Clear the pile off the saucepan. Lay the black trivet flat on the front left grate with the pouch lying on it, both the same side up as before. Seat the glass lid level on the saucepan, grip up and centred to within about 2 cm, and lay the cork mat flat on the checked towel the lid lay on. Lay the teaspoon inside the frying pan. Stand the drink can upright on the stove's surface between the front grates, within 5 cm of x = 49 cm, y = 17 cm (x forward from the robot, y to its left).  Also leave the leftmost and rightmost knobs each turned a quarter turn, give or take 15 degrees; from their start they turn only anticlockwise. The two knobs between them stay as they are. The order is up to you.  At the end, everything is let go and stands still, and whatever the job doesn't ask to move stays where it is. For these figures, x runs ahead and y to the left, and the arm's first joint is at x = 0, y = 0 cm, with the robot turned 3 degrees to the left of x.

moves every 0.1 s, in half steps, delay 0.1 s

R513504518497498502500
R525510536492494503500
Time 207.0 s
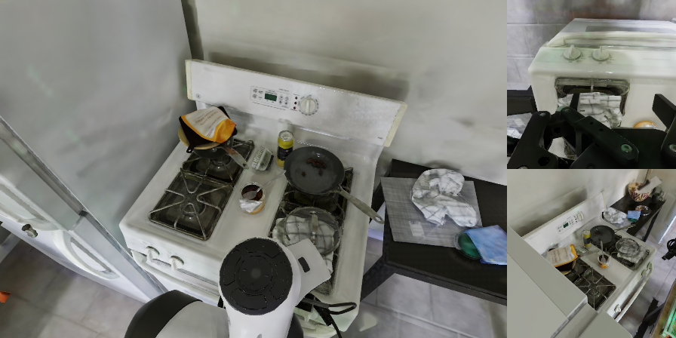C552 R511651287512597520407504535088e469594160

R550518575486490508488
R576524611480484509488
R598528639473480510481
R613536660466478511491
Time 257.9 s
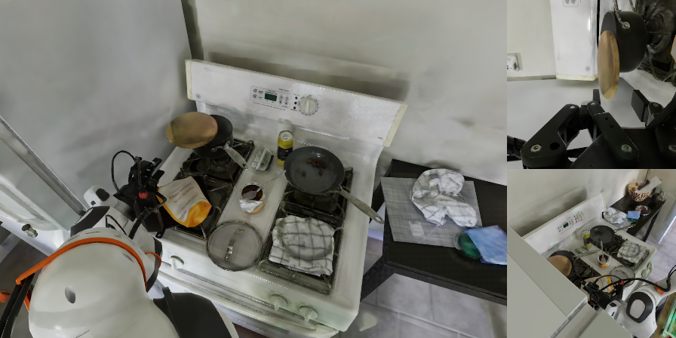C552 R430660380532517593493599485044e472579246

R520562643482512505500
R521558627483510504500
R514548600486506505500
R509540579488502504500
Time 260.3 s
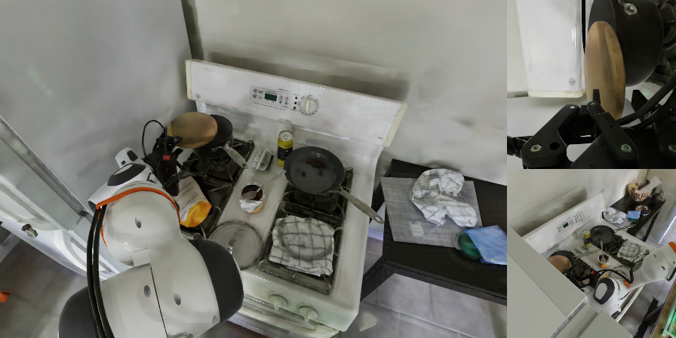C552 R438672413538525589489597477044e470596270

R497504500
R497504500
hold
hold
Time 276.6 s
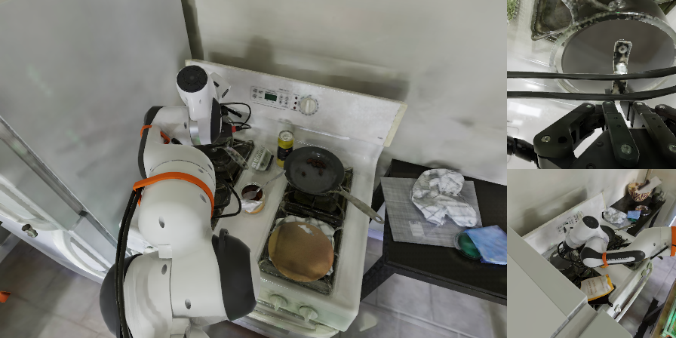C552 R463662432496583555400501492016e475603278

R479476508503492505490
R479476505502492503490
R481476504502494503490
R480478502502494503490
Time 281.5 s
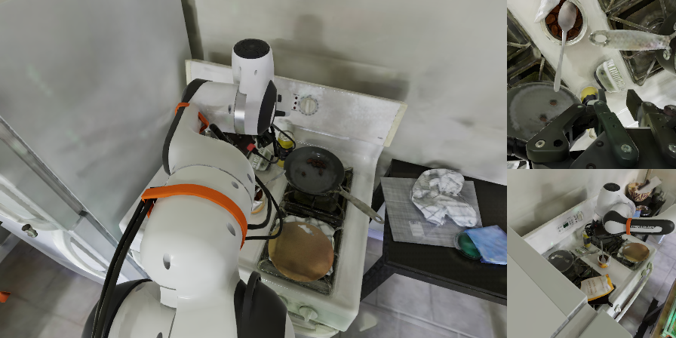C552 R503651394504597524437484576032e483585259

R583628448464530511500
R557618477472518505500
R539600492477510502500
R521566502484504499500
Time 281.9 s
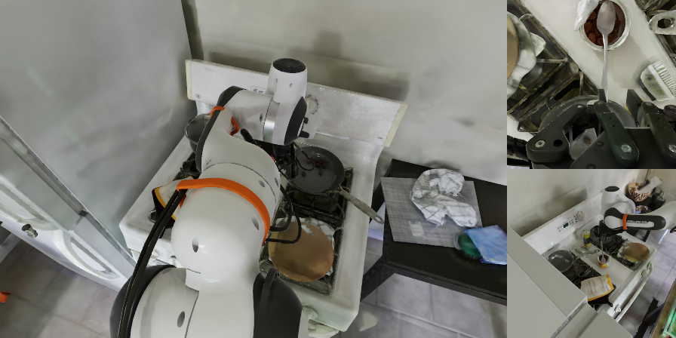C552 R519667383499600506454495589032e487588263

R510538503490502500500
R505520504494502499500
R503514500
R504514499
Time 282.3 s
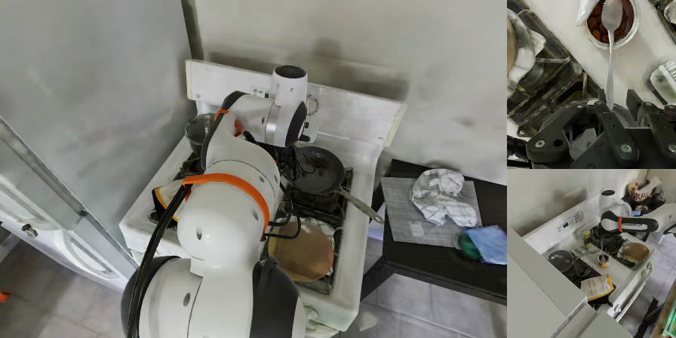C552 R520671384499600502454498589032e487591267

R505516497496502501500
R505518497494502502500
R504518495494502502500
R505518497494502499500
R505520497
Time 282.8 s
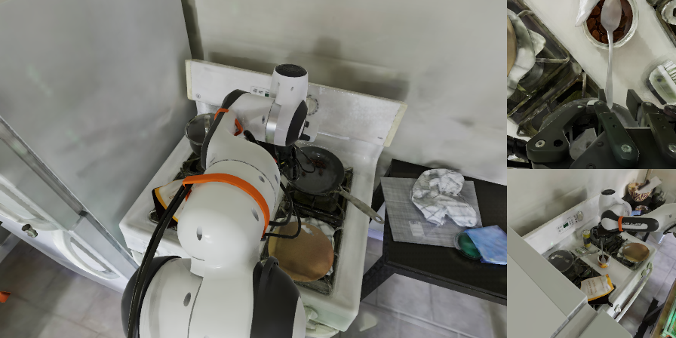C552 R520671384499600502454497589032e487591267

R505520497
R505520497
R506520498
R508534497494502499500
R508546497
R508558497
R506566498
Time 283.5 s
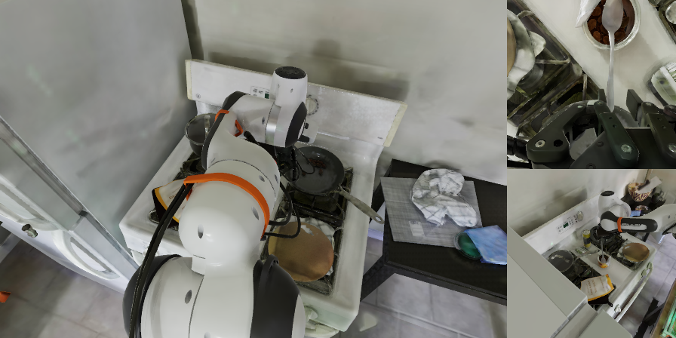C552 R520673383499600501454498589032e487591268

R506564501
R506560501
R506544501
R504530499
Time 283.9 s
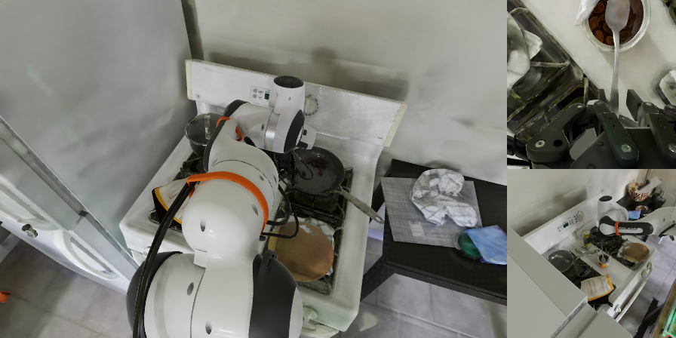C552 R520680383499600499454501589032e487593270

R504520499
R502516499
R502516499
R502516499
R502516499
R502516499
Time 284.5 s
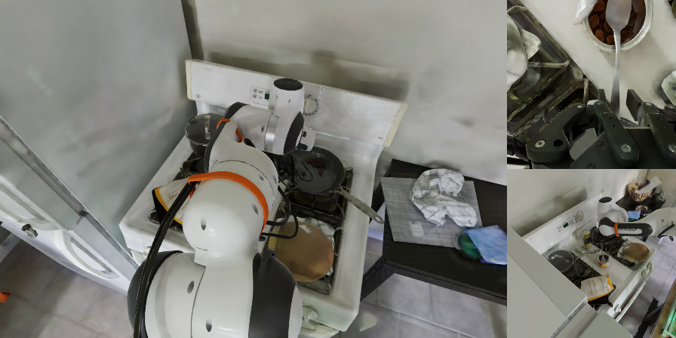C552 R520681384500600499454501589032e487594270

R503514498
R502510496
R500504497
hold
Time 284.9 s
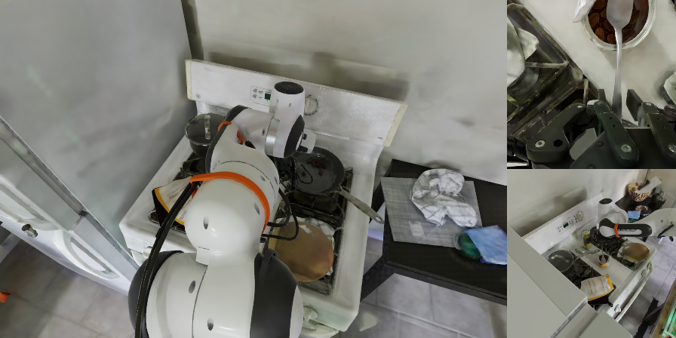C552 R521683384499600500455500589032e488594270

hold
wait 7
R499498498500502500468
R499498498500502500468
R499498498500502500471
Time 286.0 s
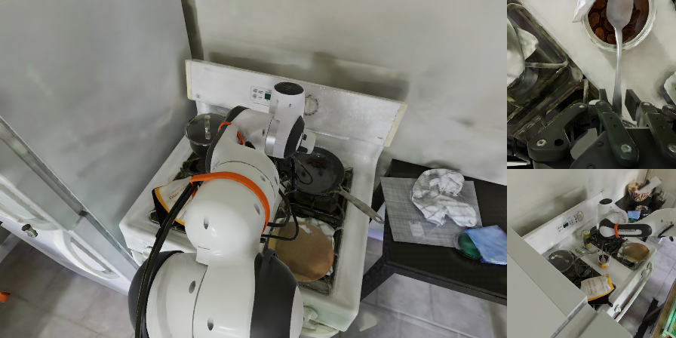C552 R521684384499600500455500589024e488594270

R499498498500502500481
R499498498500502500488
R499498498500502500488
R499498498500502500488
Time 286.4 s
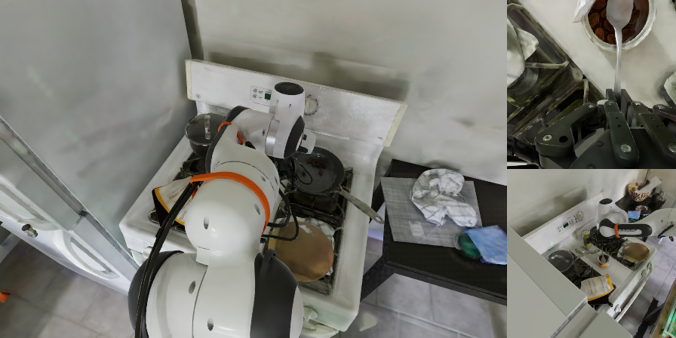C552 R521684383499600500455500589012e488594270

hold
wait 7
R503476500
R507452503
R511414502
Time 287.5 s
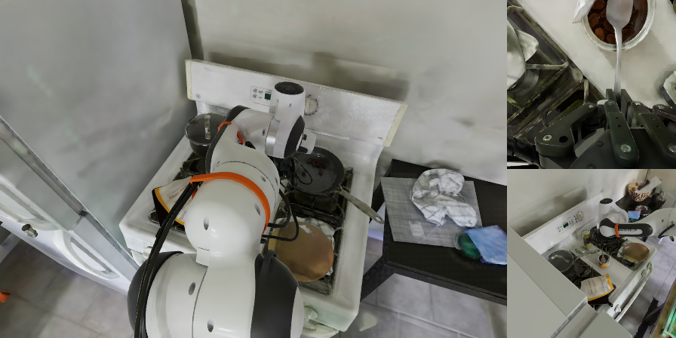C552 R520683383499600500456500590012e488593270

R516384501
R559392504501510504490
R601414507505520507490
R646458512508532511490
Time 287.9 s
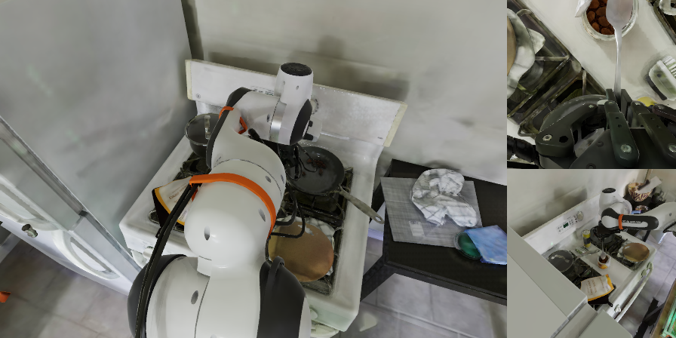C552 R523668384497600504458496591012e490591268

R671496516510540517490
R683518523511544519490
R684530532512546521490
R664552538511544519490
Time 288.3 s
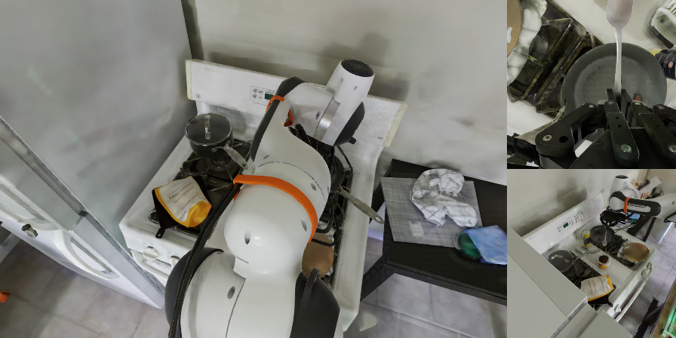C552 R545664384491599512475486596012e498593268

R642570542510540517490
R582598540505526511490
R532616539503514505490
R497606534
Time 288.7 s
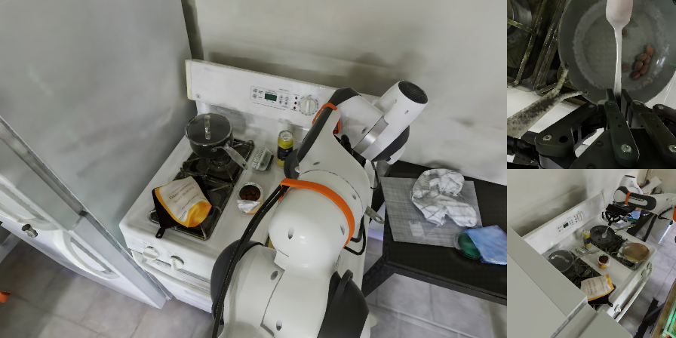C552 R569673385484596521500479598012e510601273

R481588528
R484552516
R493526510
R499510506
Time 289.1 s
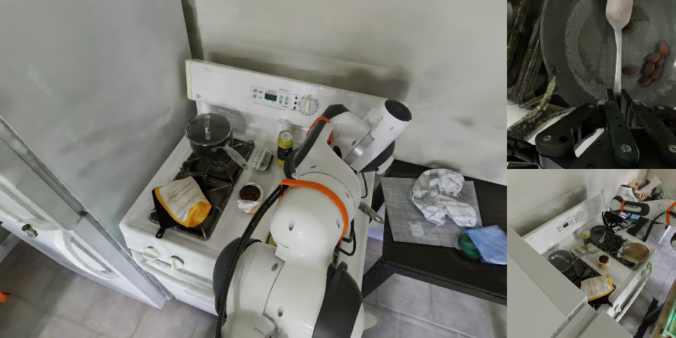C552 R567685388484596522501478598012e510605276

R502506506
R501506504
R501508504
R501508504
R501508504
R501508504
R501508504
R501508504
R502508503
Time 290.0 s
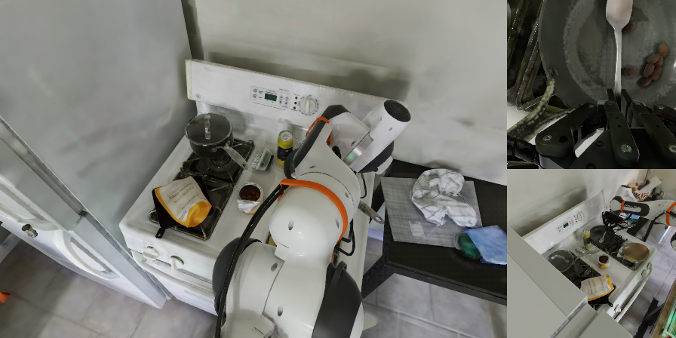C552 R567685389484596522501478598012e510605276

R502506503
R502504503
R502502503
R502500503
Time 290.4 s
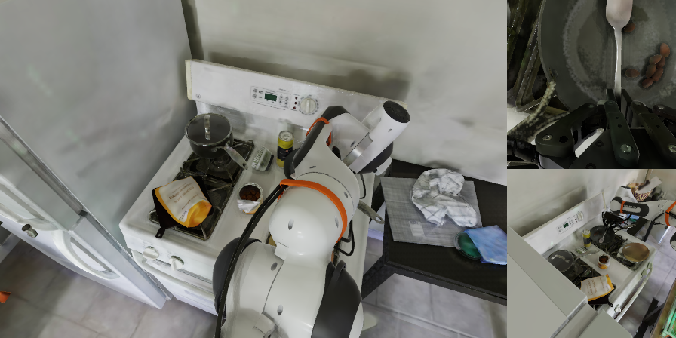C552 R567686389484596522502478598012e510606276

R502498503
R504498502
R504498502
R504498502
R502498503
R502498503
R502498503
hold
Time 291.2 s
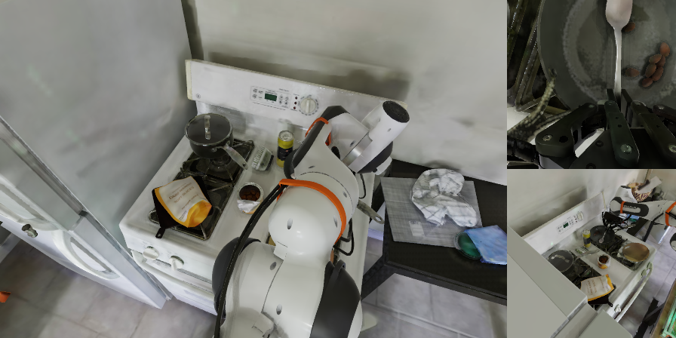C552 R567686389485596522501478598012e510606276

hold
hold
hold
hold
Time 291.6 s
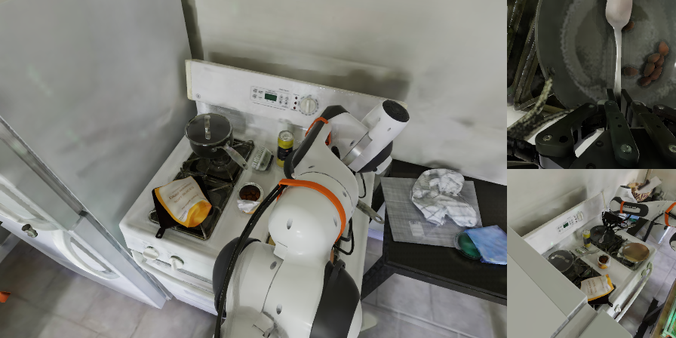C552 R567686389485596522501478598012e510606277

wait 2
R499506496
R497514492
R496520491
R495524489
R496518491
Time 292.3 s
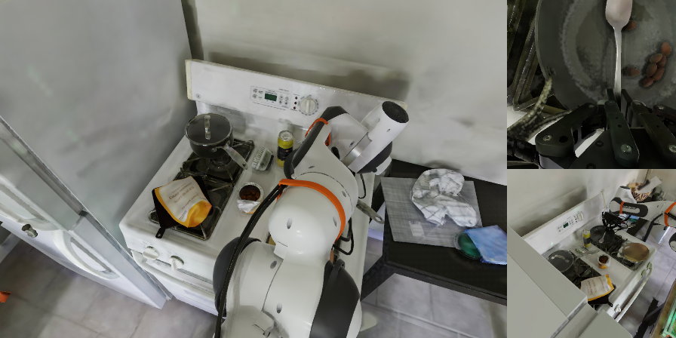C552 R567687389485596521501478598012e510606277

R497512492
R497512492500500500514
R497510492500500500514
R497510492500500500514
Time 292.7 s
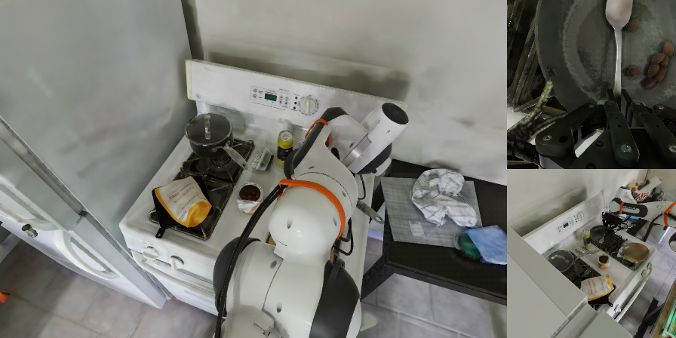C552 R567688389484596521501479598016e510607277

R497510492500500500506
R495484489
R495458486
R487406482500496497500
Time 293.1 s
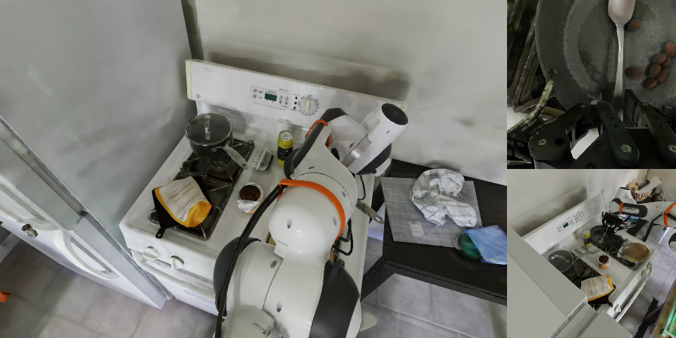C552 R567689389484596521500479598026e510607277

R480360475501494494500
R453358479503470480515
R434376486507450465515
R415416494509434457525
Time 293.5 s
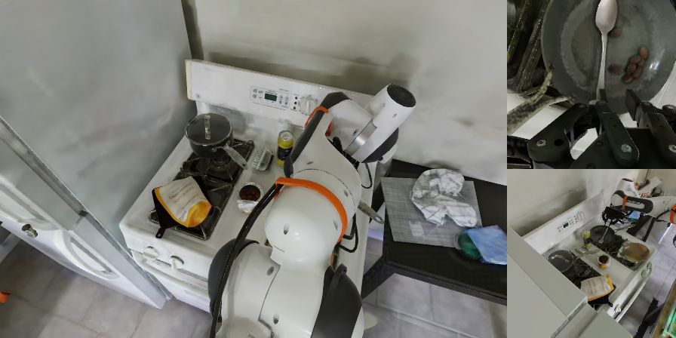C552 R566672390488596524492475596033e508601273

R406452498511428450516
R407472500513424449526
R407478497513422449520
R408476494513420449524
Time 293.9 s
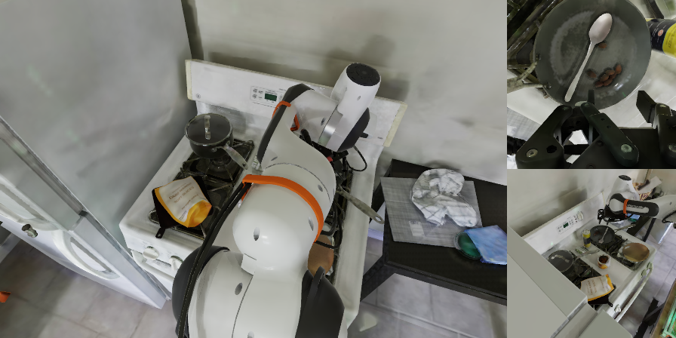C552 R554662395503596529453475585060e499593268

R409472493515420448515
R406478503517420451520
R405488511516422454513
R408504529517428461506
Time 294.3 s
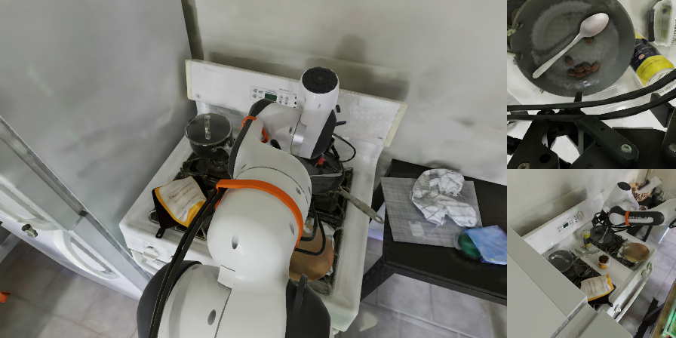C552 R542658400513590541420486558084e494588263

R412518542519432467500
R428522541516446474500
R445520536513458481500
R468514520509474489500
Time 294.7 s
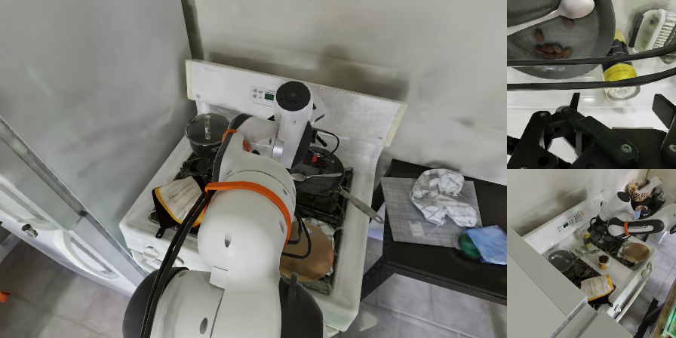C552 R531659407513585551405495532087e492587262

R481508508505484494500
R490502500503490498500
R489498498503494498500
R488498496504496499500
